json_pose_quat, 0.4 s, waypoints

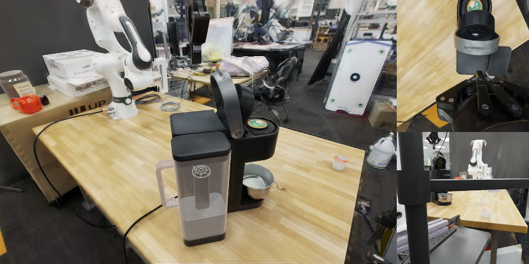R 608 320 461, 2 2 -100, -89 46 -1, 0. Camera 259 589 527, 69 -53 -50, -62 -78 -3
{"arm": {"position": [0.608, 0.320, 0.461], "rotation": [0.012, -0.521, 0.853, 0.003], "gripper": 0.000}}

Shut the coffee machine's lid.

{"arm": {"position": [0.608, 0.316, 0.400], "rotation": [-0.002, -0.513, 0.858, 0.003]}}
